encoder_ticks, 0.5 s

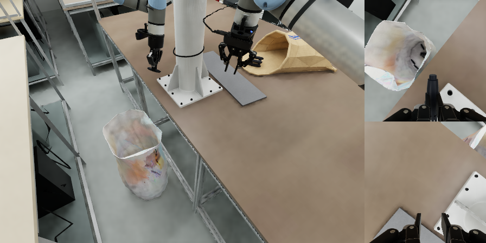R joints -22 -92 155 -106 75 -107, 10 -247 225, -7 7 -100, -55 83 10, 33. L joints 27 -109 -122 -88 -80 124, -165 118 93, -24 -6 -97, 77 60 -23, 12. Camera -474 -682 634, 34 57 -75, 85 -52 -2
1800,997,3809,840,2899,828,33,2351,806,657,1047,1140,3465,12

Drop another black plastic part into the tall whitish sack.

1800,997,3809,840,2899,828,33,2502,642,934,934,1272,3417,0
